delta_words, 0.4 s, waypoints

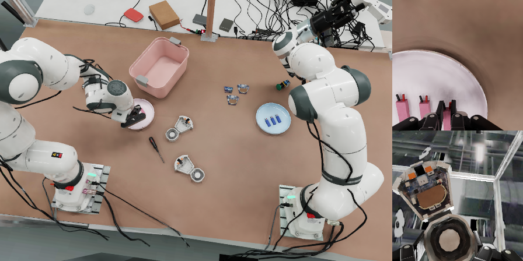R 613 565 781, 61 -79 -9, 20 4 98, 66. L -327 1094 562, -8 99 14, -85 0 -52, 14. Camera 1122, 1 91 41, 100 -2 0

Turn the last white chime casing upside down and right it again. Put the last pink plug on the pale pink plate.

R left 4 down 5 away 11 ccw 2 tipright 2 close 40 L right 1 down 2 cw 1 close 14
